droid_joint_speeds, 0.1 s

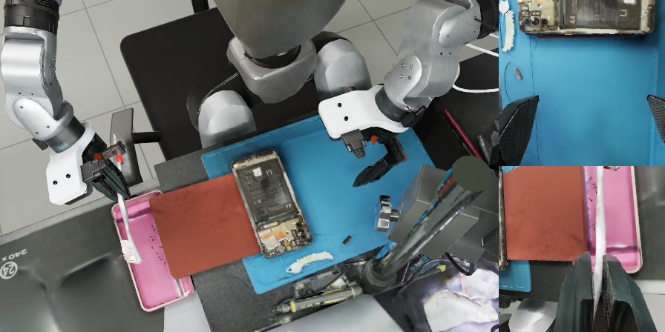R joints 48 -51 -32 -4 69 41 34, 93 -325 52, 56 26 -79, -22 -87 -45, 6. L joints -75 32 -68 -20 -41 69 -34, 199 -41 87, -8 -41 -91, -98 17 1, 82. Camera 466 -331 766, -41 22 -89, 48 88 0

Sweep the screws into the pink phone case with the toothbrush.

[-0.02, -0.01, 0.00, 0.01, -0.02, 0.01, 0.00, 1.00, 0.00, 0.00, 0.00, 0.00, 0.00, 0.00, 0.00, 0.00]
